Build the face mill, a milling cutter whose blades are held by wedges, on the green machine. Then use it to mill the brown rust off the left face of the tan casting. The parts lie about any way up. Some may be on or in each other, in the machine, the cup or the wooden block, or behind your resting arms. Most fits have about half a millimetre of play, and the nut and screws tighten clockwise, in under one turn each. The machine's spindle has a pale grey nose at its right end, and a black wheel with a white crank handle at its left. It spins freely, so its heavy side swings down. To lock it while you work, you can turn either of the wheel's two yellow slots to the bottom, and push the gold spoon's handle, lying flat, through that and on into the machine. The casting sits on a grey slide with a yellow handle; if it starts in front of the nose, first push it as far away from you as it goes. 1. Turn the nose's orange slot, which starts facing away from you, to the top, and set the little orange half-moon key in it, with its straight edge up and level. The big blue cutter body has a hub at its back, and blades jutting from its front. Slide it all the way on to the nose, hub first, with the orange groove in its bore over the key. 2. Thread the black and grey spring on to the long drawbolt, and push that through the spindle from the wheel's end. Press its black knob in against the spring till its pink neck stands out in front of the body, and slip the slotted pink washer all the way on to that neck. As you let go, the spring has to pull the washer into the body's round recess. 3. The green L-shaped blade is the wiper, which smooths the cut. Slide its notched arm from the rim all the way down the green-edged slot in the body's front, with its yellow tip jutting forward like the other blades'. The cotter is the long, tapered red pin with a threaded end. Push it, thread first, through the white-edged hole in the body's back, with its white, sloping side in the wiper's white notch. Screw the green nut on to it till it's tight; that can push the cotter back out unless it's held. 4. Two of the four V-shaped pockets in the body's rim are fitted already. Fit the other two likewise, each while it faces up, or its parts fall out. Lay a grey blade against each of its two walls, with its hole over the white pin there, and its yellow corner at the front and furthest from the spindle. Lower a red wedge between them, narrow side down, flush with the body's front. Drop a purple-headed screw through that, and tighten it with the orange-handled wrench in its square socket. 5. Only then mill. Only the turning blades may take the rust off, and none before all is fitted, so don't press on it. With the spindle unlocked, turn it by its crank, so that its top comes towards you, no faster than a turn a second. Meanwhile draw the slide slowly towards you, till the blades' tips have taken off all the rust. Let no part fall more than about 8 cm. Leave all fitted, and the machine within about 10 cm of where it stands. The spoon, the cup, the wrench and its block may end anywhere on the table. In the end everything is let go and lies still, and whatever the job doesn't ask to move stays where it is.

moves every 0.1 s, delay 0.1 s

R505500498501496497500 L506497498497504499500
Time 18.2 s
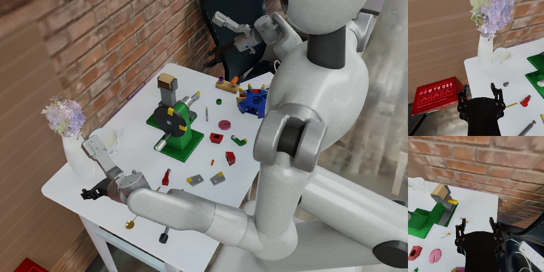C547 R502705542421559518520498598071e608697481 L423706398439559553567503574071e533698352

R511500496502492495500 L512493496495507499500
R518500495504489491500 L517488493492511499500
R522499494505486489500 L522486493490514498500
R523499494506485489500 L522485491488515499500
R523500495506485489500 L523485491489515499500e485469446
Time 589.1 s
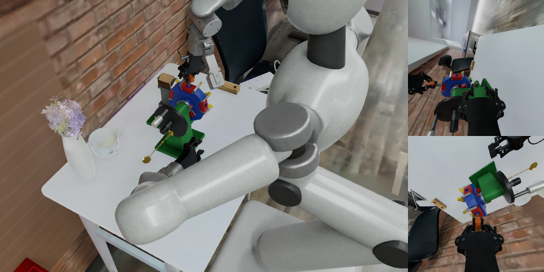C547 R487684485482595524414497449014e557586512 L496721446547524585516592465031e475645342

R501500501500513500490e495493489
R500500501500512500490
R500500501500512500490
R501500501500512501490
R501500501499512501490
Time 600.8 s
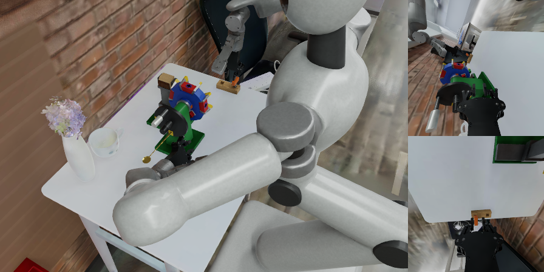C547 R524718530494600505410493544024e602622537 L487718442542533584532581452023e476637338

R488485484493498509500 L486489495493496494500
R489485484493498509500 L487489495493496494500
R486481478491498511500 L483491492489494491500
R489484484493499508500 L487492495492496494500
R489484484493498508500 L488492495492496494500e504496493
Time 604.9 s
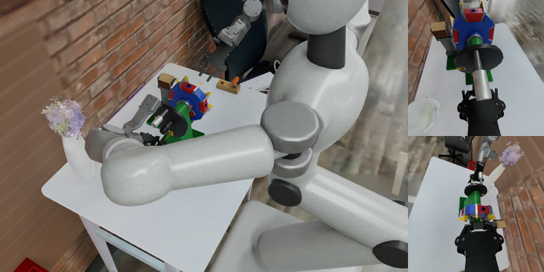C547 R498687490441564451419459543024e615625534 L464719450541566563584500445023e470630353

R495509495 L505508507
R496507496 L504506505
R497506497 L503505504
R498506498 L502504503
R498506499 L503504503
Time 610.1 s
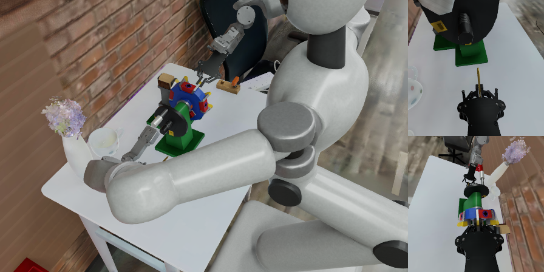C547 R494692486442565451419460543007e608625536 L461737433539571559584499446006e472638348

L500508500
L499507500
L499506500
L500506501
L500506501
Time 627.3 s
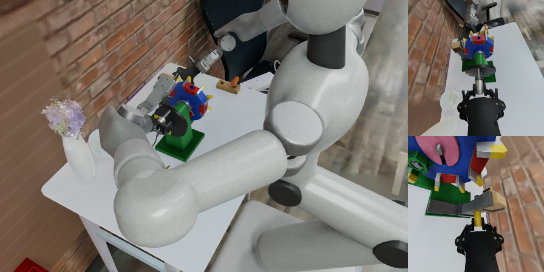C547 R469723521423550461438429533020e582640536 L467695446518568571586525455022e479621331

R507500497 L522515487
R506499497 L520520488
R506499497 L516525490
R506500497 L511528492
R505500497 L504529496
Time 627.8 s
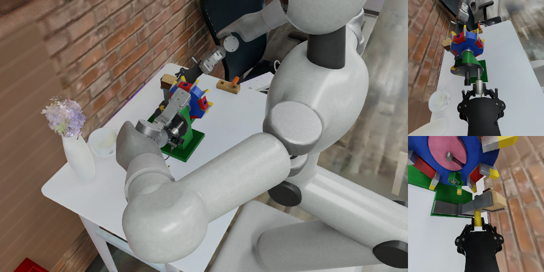C547 R472723520423550461438429533020e584639536 L476705441518568571586524454022e481623327

R504500498 L500530499
R503499498 L493529502
R502500499 L489527504
R502500499 L484523507
R502500499 L481520509
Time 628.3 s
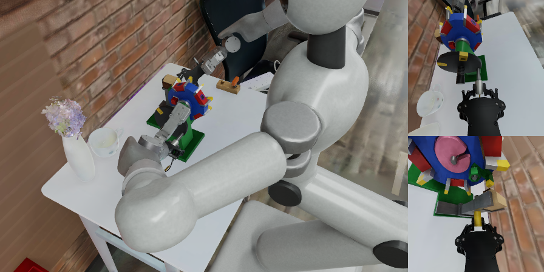C547 R473723519423550461438429533020e585639536 L474717442518568571586524455022e478627332

R502500499 L477514511
R502500499 L475510512
R502500499 L474503512
R502500499 L474498512
R502500499 L475491512
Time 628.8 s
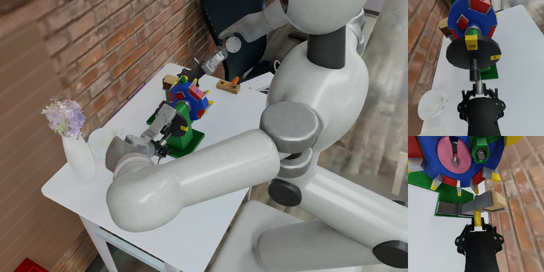C547 R473723519423550461438429533020e586639536 L463722448519568571586524455022e473630342

R502500499 L475486511
R502500499 L479480510
R502500499 L481475509
L487472505
R502500499 L493471502
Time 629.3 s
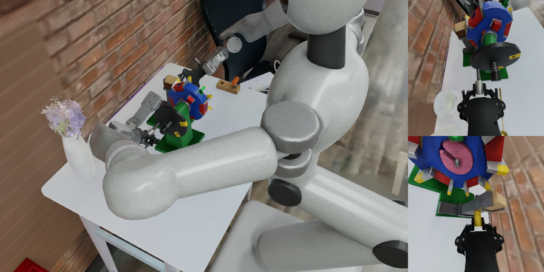C547 R474723519423550461438429533020e586639537 L453713453518568571586524455022e472627346

R502500499 L499471499
L504472496
R501500499 L510474493
R502500499 L514477491
R502500499 L519482489
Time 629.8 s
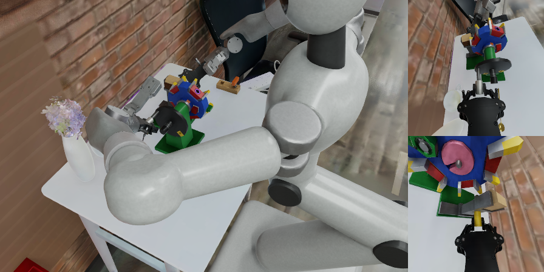C547 R475723518423550461438429533020e587638537 L455700452518568571586524455022e474622340

L521486487
R502500499 L523493486
R502500499 L524499486
L524506486
R501500499 L523511486
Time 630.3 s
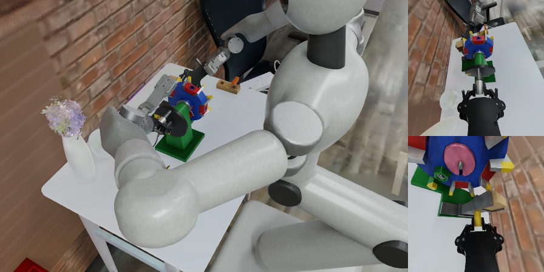C547 R475723518423550461438429533020e588638537 L468696446518568571586525455022e480620330

R502500499 L521517488
L519522489
R501500499 L514527491
R502500499 L509528494
L501528498
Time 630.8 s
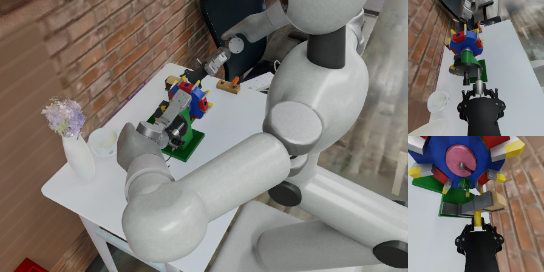C547 R476723518423550461438429533020e588638537 L476706441518568571586524455022e481624328

L497529500
R501501499 L491528503
R502501499 L487526505
R502500499 L482522508
R502501499 L479519510
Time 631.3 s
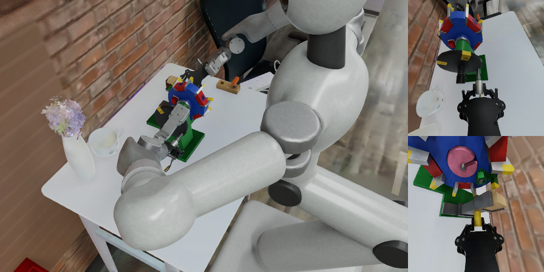C547 R476723517423550461438429533020e589638537 L472719443518568571586524455022e477628334

L476512511
R502501499 L475508512
R502501499 L474501512
R502501499 L474496512
R502501499 L476489511
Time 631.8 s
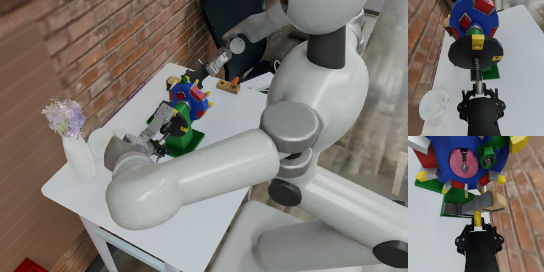C547 R477723517423550461438429533020e589638537 L461721449519568571586524454022e473630343

R502501499 L478486510
L485489507
L488487505
R501501499 L490487504
R502501499 L490485504
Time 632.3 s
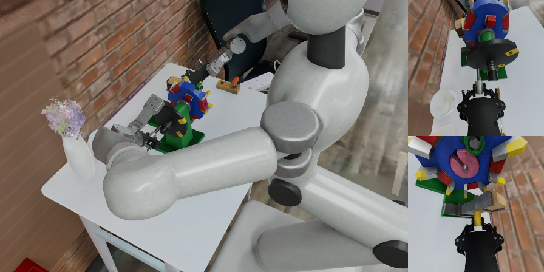C547 R477723517422550461438429533020e589638537 L454716453519568571586524454022e472628346

L493488502
L495492501
L496493501
L497492500
L497492500
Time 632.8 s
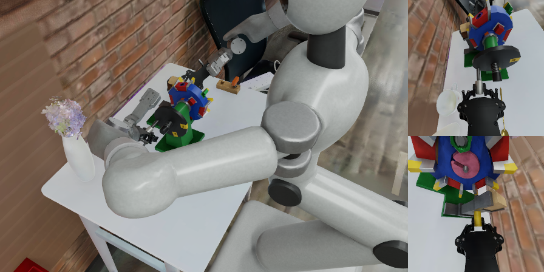C547 R477723517422550461438429533020e590638537 L453712453519568571586524454022e472627346

L497492500
L498492500
L498494500
L498496499
L498498499
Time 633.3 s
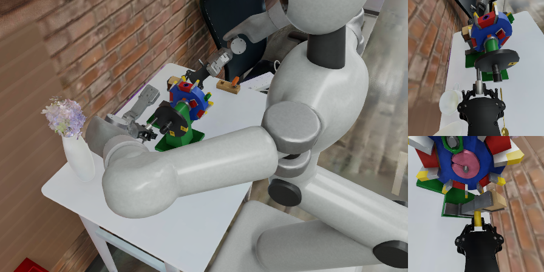C547 R478723517422550461438429533020e590638537 L453709454519568571586524454022e472625346

L498498499
L499499499
L499499499
L498499499
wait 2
R501500499 L499492499
L500485499
R501500499 L504478496
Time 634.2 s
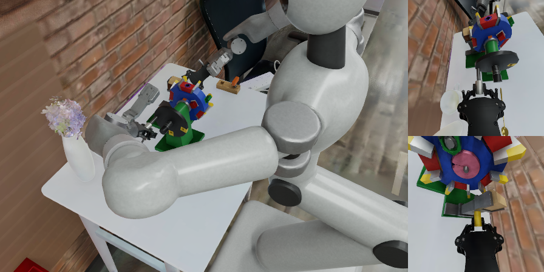C547 R478723517422550461438429533020e590638537 L453706454518568571586524455022e473624344

L508475494
R501500499 L514477491
R502500499 L518480489
R502500499 L522486487
L523492487
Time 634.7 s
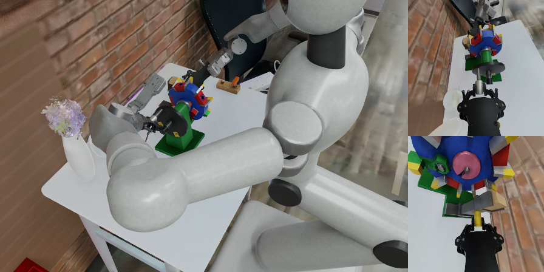C547 R478723516422550461438429533020e590638537 L460696449518568571586524455022e477620336

R501500499 L524499486
R502500499 L525504486
L524511486
L523517487
R501500499 L519523489
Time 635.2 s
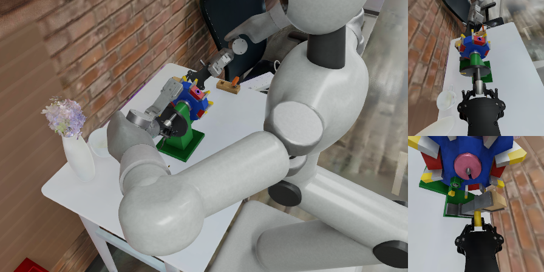C547 R479723516422550461438429533020e591638537 L472698443518568571586525455022e481621328

L516528490
R502500499 L508529495
L502528498
L496528501
R501500499 L492527503
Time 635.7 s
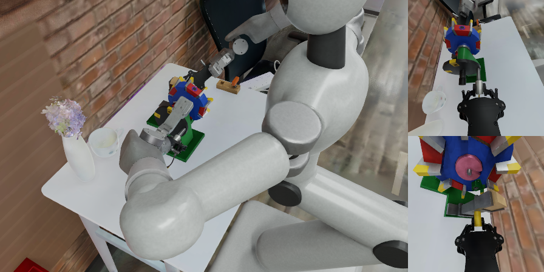C547 R479723516422550461438429533020e591637537 L476711441518568571586524455022e480625329

R502500499 L486525506
L483523508
R501500499 L479517510
R501500499 L476513511
R502500499 L474506512e492509517
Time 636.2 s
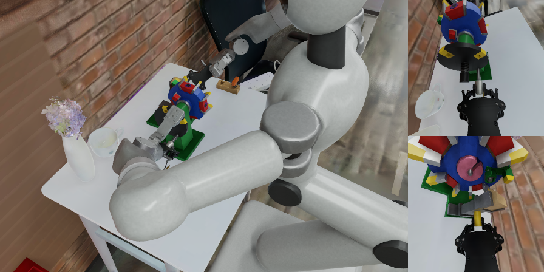C547 R480723516422550461438429533020e592637537 L469721445518568571586524455022e475629337

L473501513
L474494513
R501500499 L474489512
R502500499 L478483510
L479478510
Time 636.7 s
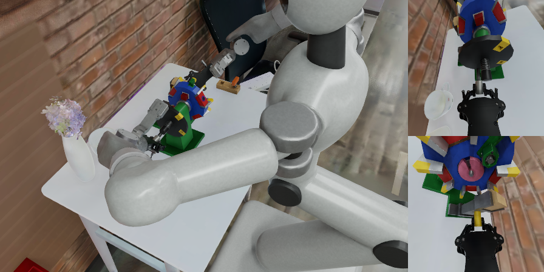C547 R480723515422550461438429533020e592637537 L457719451519568570586523454022e472630344

R501500499 L485473507
R501500499 L489470504
R502500499 L496470501
L502470498
L508472494
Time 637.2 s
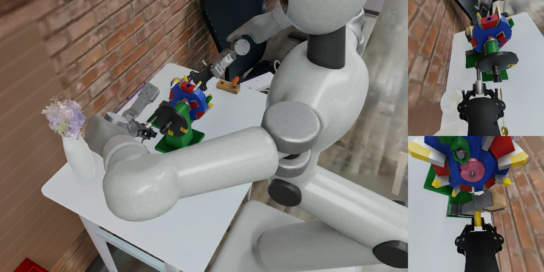C547 R481723515422550461438429533020e593637537 L453706453518568571586524455022e473625344

R501500499 L513475492
R502500499 L517480490
L521484488
L523491486
R501500499 L524496486
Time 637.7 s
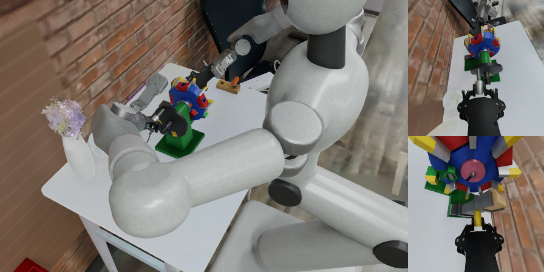C547 R481723515422550461438429533020e593637537 L461696449518568571586524455022e477621335

R502500499 L525504486
L524509486
R501500499 L522516487
R501500499 L520521488
R502500499 L515527490
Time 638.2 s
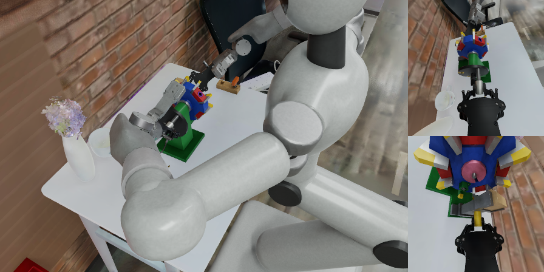C547 R482723514422550461438429533020e594637537 L473700443518568571586524455022e481622327

L511530493
L503529497
R501500499 L498529500
R502500499 L492528503
L488526505
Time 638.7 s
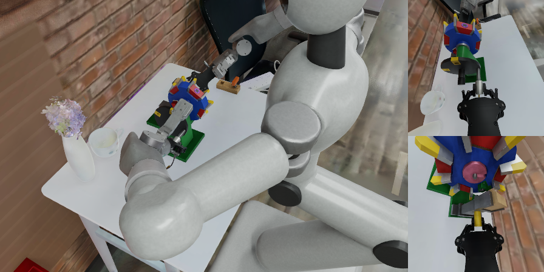C547 R483723514422550461438429533020e594637537 L475714441518568571586524455022e479626330

L483522508
L479519509
R497500502 L476513511
R493500504 L474509512
R490500505 L473502513
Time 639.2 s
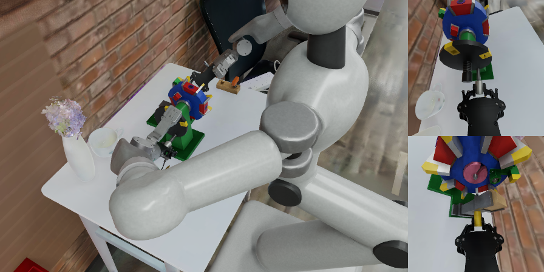C547 R482723514423550461438429533020e593637537 L465722447519568571586524455022e475630339

R490500506 L473497513
R490500506 L475490511
R490500505 L478486510
R493500504 L485490506
R494500503 L488488505
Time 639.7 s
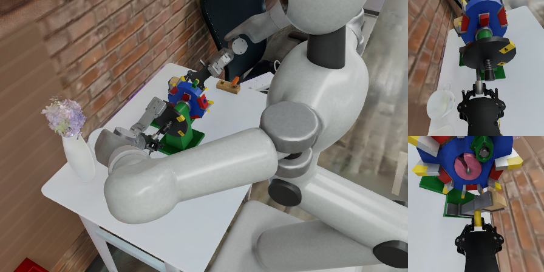C547 R478723516423550461438429533020e590638537 L456718452519568571586524454022e472629345

R494500504 L490487504
R494500504 L490485504
R494500503 L492488503
R496500502 L495492501
R496500502 L496493501
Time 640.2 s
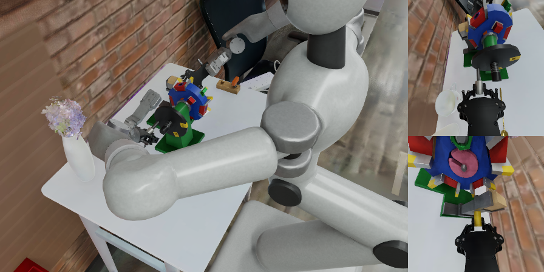C547 R477723517423550461438429533020e589638537 L453713453519568571586524454022e472628346

R496500502 L496492500
R496500502 L497491500
R497500502 L497491500
R497500502 L497492500
R497500502 L498494500
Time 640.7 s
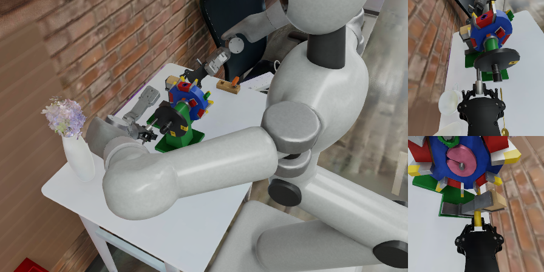C547 R476723518423550461438429533020e588638537 L453710454519568571586524454022e472626346

R497500502 L498496499
R498500501 L498498499
R498500501 L498499499
L498499499
L498499499
L498499499
L498499499
L498499499
L499492499
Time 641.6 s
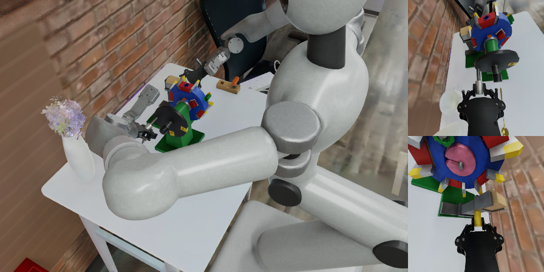C547 R475723518423550461438429533020e587638537 L453709454519568571586524454022e472625345

L500486499
L503480497
L506476495
L512477492
L515480491
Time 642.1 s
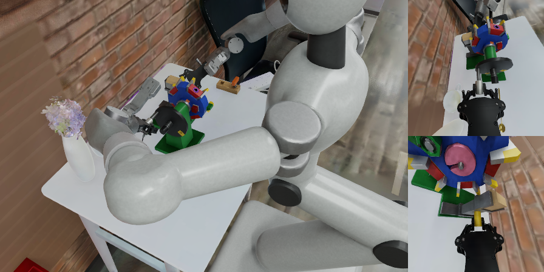C547 R475723518423550461438429533020e587638537 L456700452518568571586524455022e474622340

L518486489
L521490488
L523495487
L523500486
L523507487
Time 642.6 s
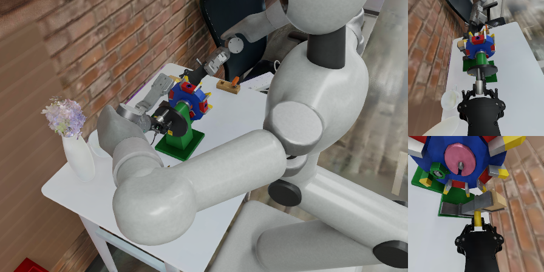C547 R475723518423550461438429533020e587638537 L466695447518568571586524455022e479621331

L522511487
L520517488
L518522489
L513526492
L508525495
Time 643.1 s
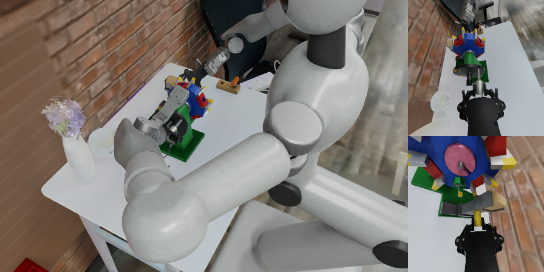C547 R475723518423550461438429533020e587638537 L476703441519568571586524454022e482623327

L502515497
L499513499
L498514500
L498514500
L498511500
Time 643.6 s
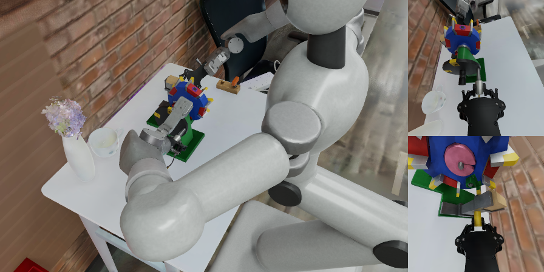C547 R475723518423550461438429533020e587638537 L476710441518568571586524455022e481625328

L498508500
L497506500
L497506500
L496507501
L496507501
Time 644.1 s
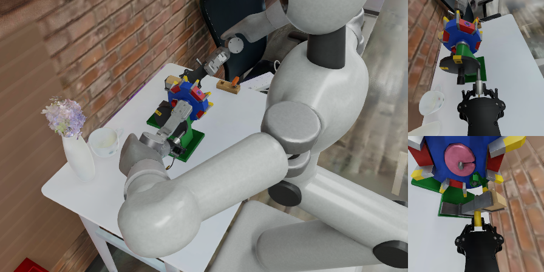C547 R475723518423550461438429533020e587638537 L476713441518568571586524455022e480626329

L496507501
L497504500
L498502500
L498501500
L498501500
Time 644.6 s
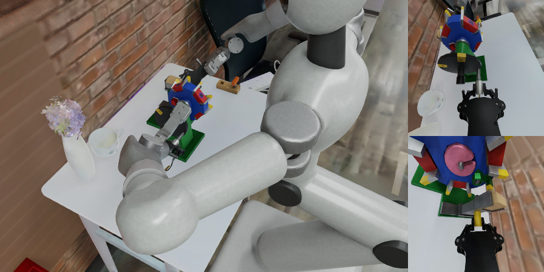C547 R475723518423550461438429533020e587638537 L475715442518568571586524455022e479627331

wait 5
R498500501500500500520
R498500501500500500520
R498500501500501500517
R498498502
R499497501
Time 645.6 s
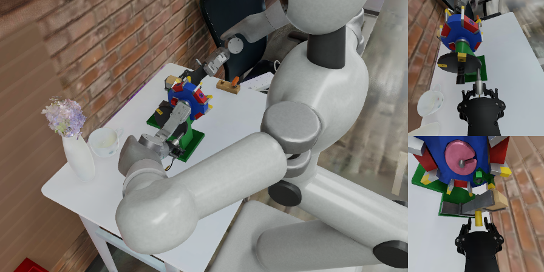C547 R475724518423550461437429533038e588638537 L475715442518568571586524455022e479627331

R499498500
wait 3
R508494505 L499500499500500500520
R516489509 L499500499500500500520
R524485514 L499500500500500500517
R528483515 L502499501
R525485514 L502499501
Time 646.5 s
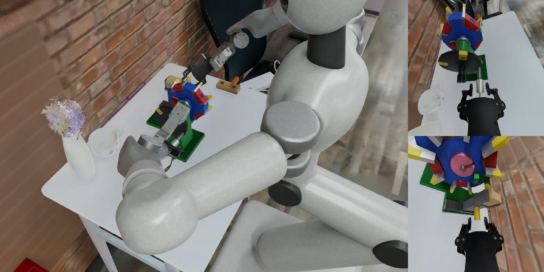C547 R483717522423550461438429533039e595635537 L474716441518569571586524455040e479626330

R513493508 L500492493
R504499502 L499485486
L500489491
L501490493
L502489490
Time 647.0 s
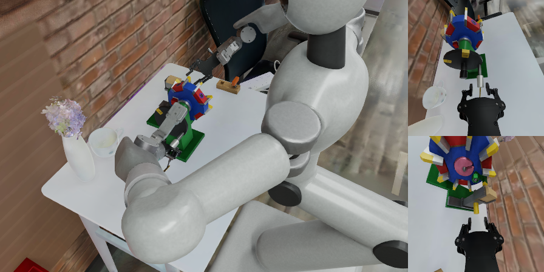C547 R486715524422550462438429534039e600634537 L472712437517569571586524455040e482625326

L500489490
L501491492
L502493494
L503494496
L503495496
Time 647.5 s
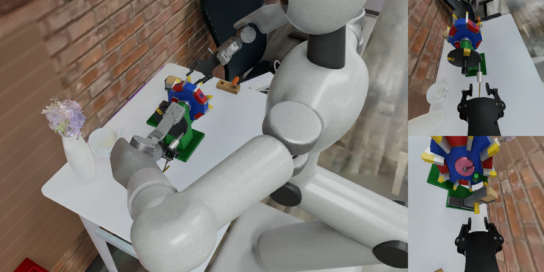C547 R487716524422550461438429534039e600634537 L471707433517569571586524455040e486624321

L503495496
L503495496
L503495496
L503497498
L504499500
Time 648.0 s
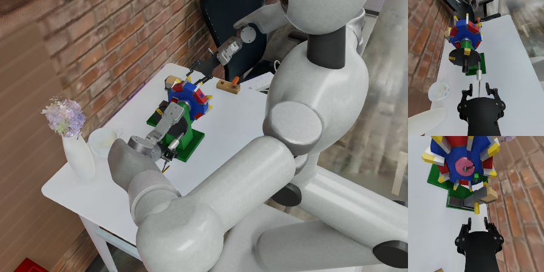C547 R487716524422550461438429533039e600634537 L470705431517569571586524455040e487624320

L504499501
L504499501
L504499501
L504499501
L503500501
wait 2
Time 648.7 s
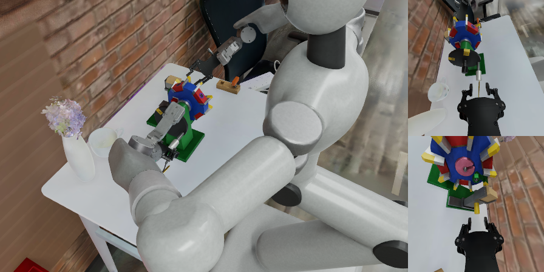C547 R487716524422550461438429533039e600634537 L471705431518568571586524455040e487624319

hold
hold
hold
hold
hold
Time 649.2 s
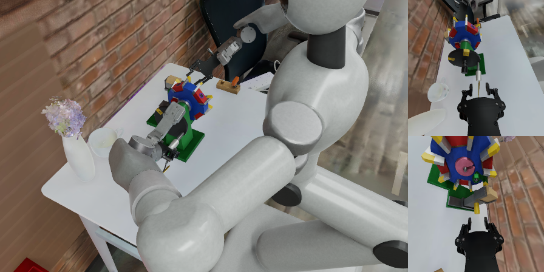C547 R487716524422550461438429533039e600634537 L471705431518568571586524455040e487624319

hold
hold
hold
hold
hold
